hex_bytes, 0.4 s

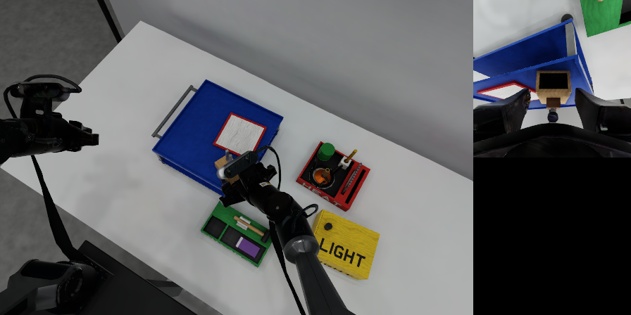R 1 707 256, -40 70 59, -83 0 -56, 61. L -307 534 283, 10 86 50, -99 3 15, 17. Camera 835, 0 92 39, 100 0 0

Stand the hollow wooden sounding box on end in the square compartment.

7FA81688C800800800605800800800800800800D5D
